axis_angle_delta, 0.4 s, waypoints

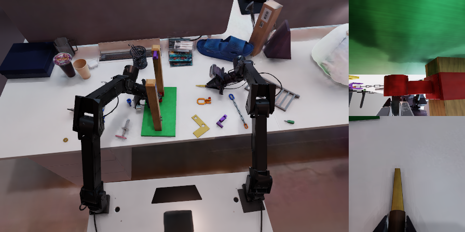R 548 -214 19, 21 78 -58, 97 -25 1, 14. L 461 49 61, 12 -72 -69, 99 17 -1, 8. Camera -145 8 863, 52 -3 -85, -8 -100 -2

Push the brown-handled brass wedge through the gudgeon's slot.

right position: -0.3 -0.7 1.6; rotation: -1.00 -0.07 -0.02 0.7; gripper: 0.0
left position: 0.0 0.0 0.0; gripper: 0.0
